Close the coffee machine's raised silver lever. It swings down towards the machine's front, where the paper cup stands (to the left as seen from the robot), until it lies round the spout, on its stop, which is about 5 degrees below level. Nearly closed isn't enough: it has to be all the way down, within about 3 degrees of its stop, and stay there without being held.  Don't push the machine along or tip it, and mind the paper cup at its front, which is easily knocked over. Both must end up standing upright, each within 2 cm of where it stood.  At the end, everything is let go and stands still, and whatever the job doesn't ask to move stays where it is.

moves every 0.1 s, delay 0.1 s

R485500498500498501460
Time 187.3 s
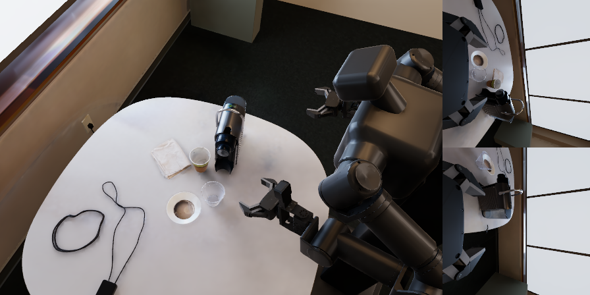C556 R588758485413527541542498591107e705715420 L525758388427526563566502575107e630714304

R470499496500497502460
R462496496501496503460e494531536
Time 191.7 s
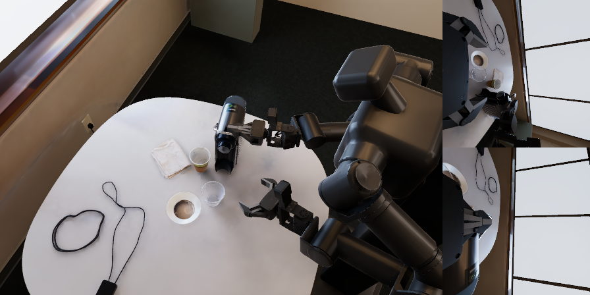C556 R513763450403508522522501598000e651757455 L525758388427526563566502575107e630714304

R496523483501500502500e488500508
R495529478
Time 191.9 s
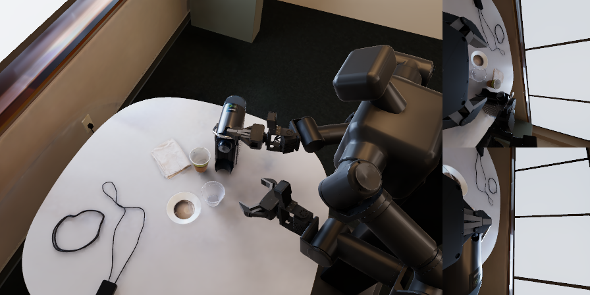C556 R512766448403506523523501597000e650757455 L525758388427526563566502575107e630714304

R497521485
R498516491
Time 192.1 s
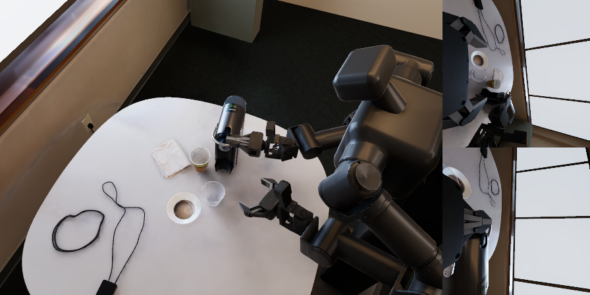C556 R511771444403506522522500598000e648757455 L525758388427526563566502575107e630714304

R498517495e490500507
R499518494e489499510
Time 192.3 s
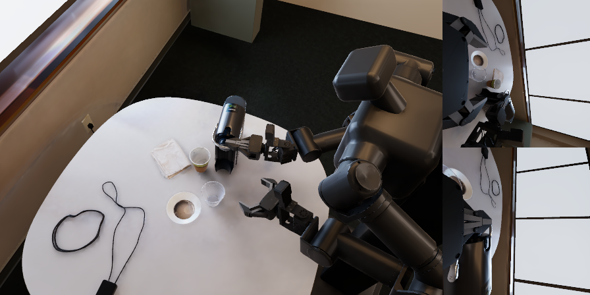C556 R511775443403506523523501597000e646757455 L525758388427526563566502575107e630714304

R499514495
R499509497
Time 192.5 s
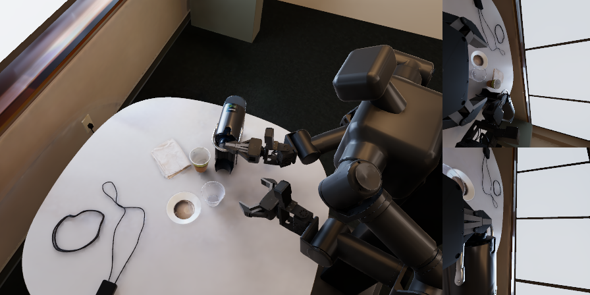C556 R511777443403506522522500598000e645757457 L525758388427526563566502575107e630714304

R499508498
R499506498e492499508
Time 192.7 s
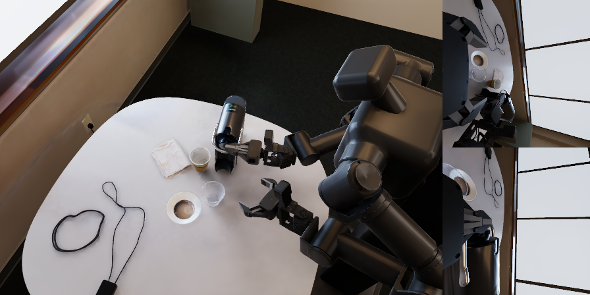C556 R511779443403506522522500598000e644757457 L525758388427526563566502575107e630714304

R500508499e492499511
R499507499
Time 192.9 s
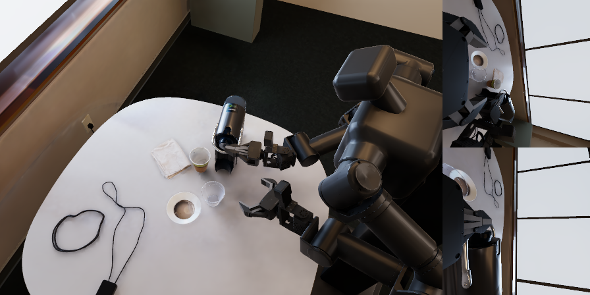C556 R511780442403506522522500598000e643757458 L525758388427526563566502575107e630714304

R500508500
R500508500
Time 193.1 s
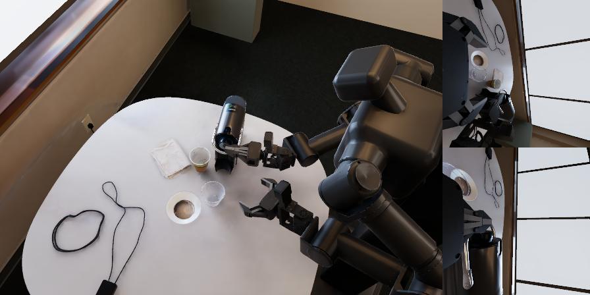C556 R511781442403505522522501598000e642757459 L525758388427526563566502575107e630714304

R500508499
R501507499e496499505
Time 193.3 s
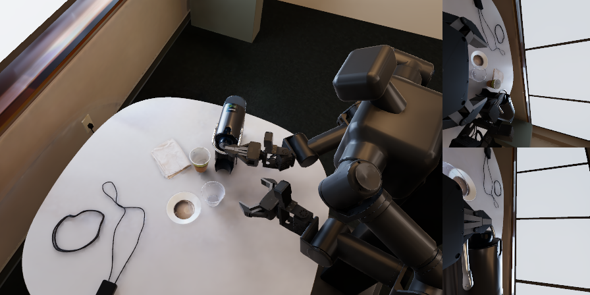C556 R510781442403504522522501598000e641757459 L525758388427526563566502575107e630714304

R502507499e497499506
R502507499
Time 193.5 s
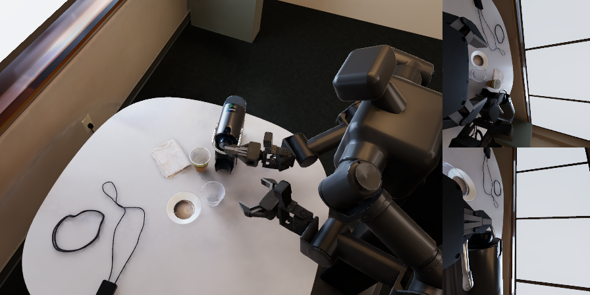C556 R510781442403504522522501597000e641757460 L525758388427526563566502575107e630714304

R502507499
R502507500
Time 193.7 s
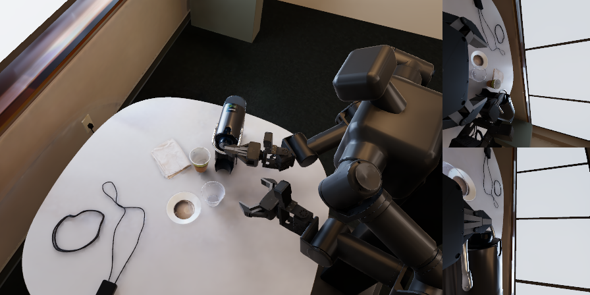C556 R510781442403504522522501598000e641756461 L525758388427526563566502575107e630714304

R502507500
R502507499
R502493499
R502479500
R509463504499500497540
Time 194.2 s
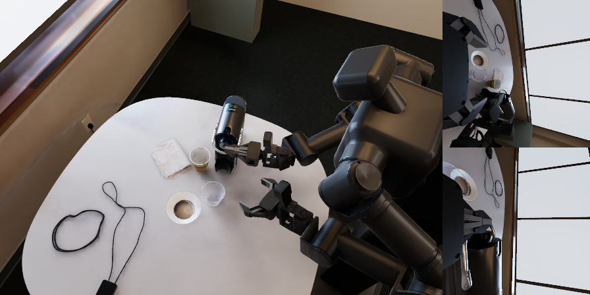C556 R511778442403507522522499598000e642756462 L525758388427526563566502575107e630714304

R516457508498500494540
R530459517498500492540
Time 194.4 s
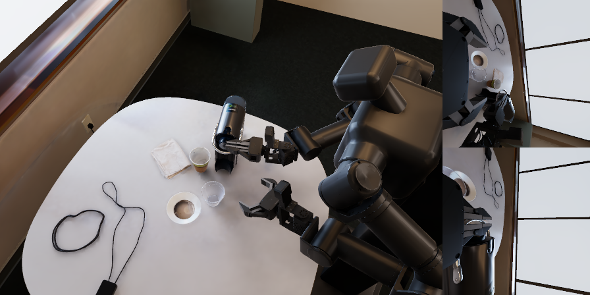C556 R514770443403512522522500598028e647755466 L525758388427526563566502575107e630714304

R539463522497500490540
R538470521498500491540
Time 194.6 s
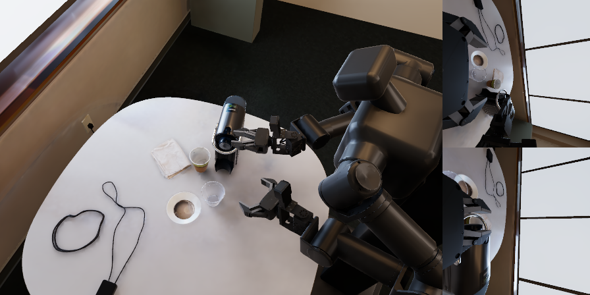C556 R522764448405521521522500598054e653753471 L525758388427526563566502575107e630714304

R532472518499500494540
R518485511499500497537
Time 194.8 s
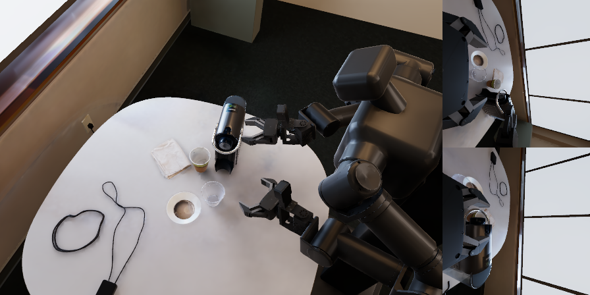C556 R528758451406526521522500598082e657751476 L525758388427526563566502575107e630714304

R505494505500500500524
R501501500500500500511
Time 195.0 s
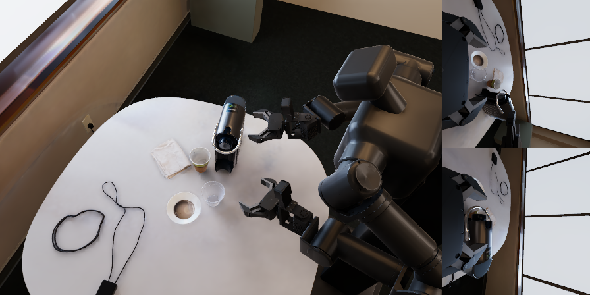C556 R529756453406526521522500598105e659750477 L525758388427526563566502575107e630714304

hold
hold
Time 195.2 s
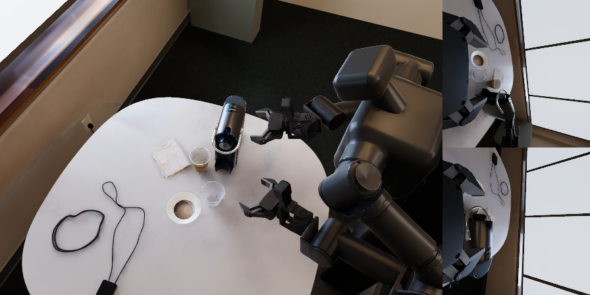C556 R529756453406526521522500598107e659750477 L525758388427526563566502575107e630714304

hold
hold
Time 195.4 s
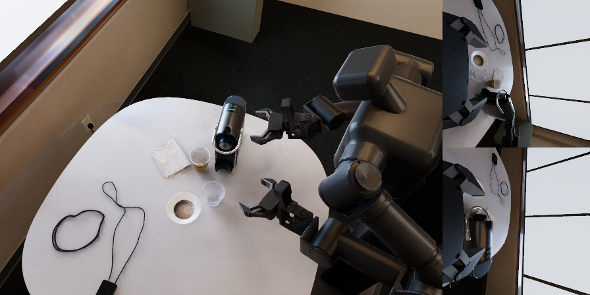C556 R529757452406526521522500598107e659750477 L525758388427526563566502575107e630714304

hold
hold
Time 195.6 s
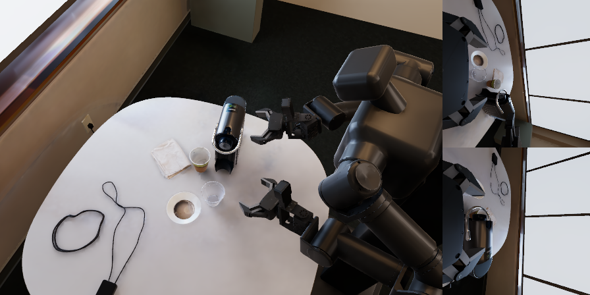C556 R530757453406526521522500598107e659750477 L525758388427526563566502575107e630714304

hold
hold
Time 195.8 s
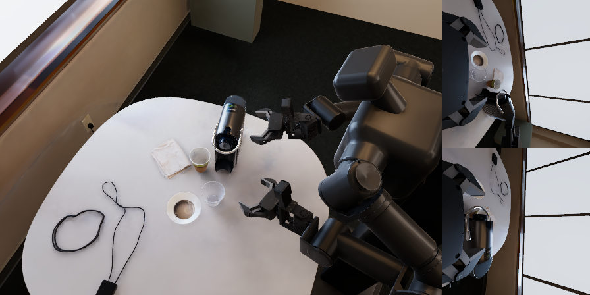C556 R530757452406526521522500598107e659750477 L525758388427526563566502575107e630714304

hold
hold
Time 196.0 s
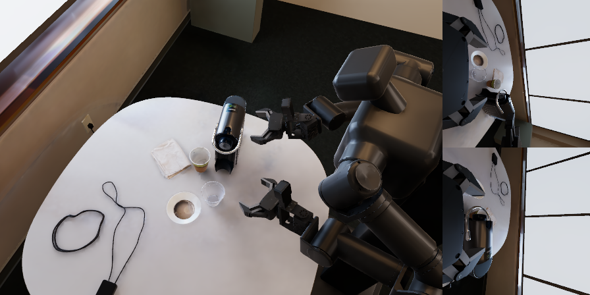C556 R530757452406526521522500598107e659750477 L525758388427526563566502575107e630714304

hold
hold
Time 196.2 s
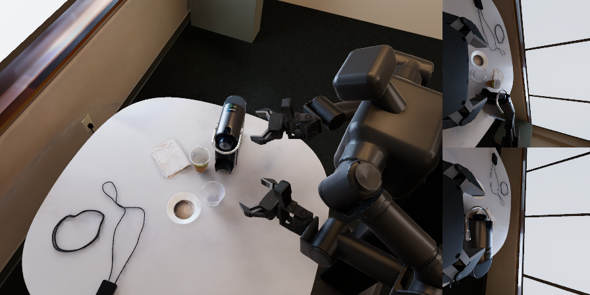C556 R530757452406526521522500598107e659750477 L525758388427526563566502575107e630714304

hold
hold
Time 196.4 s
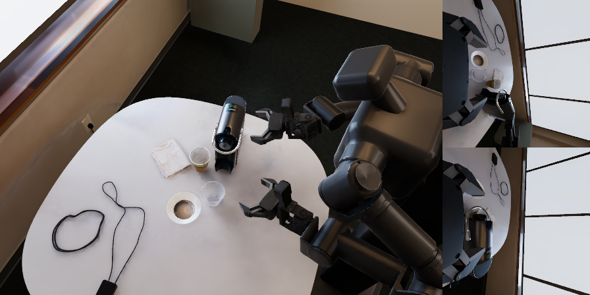C556 R530757452406526521522500598107e659750477 L525758388427526563566502575107e630714304

done
